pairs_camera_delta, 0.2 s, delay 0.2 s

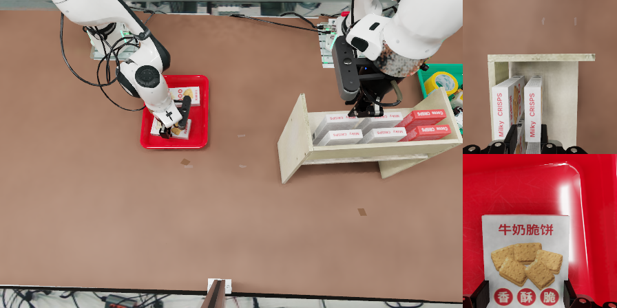R -241 -109 1116, 0 32 95, -13 94 -32, 75. L 285 -110 650, -1 35 94, -4 -94 35, 29. Camera 1045, 1 -32 -95

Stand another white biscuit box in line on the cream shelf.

R: position x=+3 y=-13 z=-39 rotation rx=+0.0 ry=+0.0 rz=-0.3 grip=-1 | L: position x=+0 y=+0 z=+0 rotation rx=-0.1 ry=+0.0 rz=+0.0 grip=-1
